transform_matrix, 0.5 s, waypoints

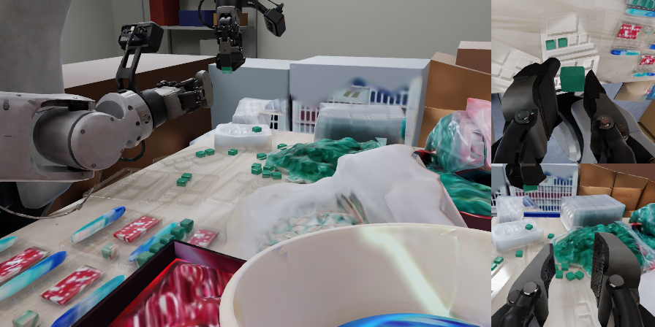R 342 52 233, 30 94 15, 94 -32 10, 30. L 326 234 250, 11 -42 -90, 13 -89 43, 17. Camera 627 -610 352, -28 90 -34, 96 30 -1
right matrix: -0.137 0.944 0.301 0.342 -0.112 -0.317 0.942 0.052 0.984 0.096 0.149 0.233; gripper: 0.030
left matrix: 0.985 0.130 0.111 0.326 0.165 -0.891 -0.422 0.234 0.043 0.434 -0.900 0.250; gripper: 0.017

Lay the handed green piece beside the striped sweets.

right matrix: -0.188 0.955 0.228 0.323 -0.200 -0.265 0.944 0.077 0.962 0.132 0.240 0.244; gripper: 0.031
left matrix: 0.993 0.023 0.117 0.321 0.084 -0.833 -0.547 0.189 0.085 0.553 -0.829 0.292; gripper: 0.000
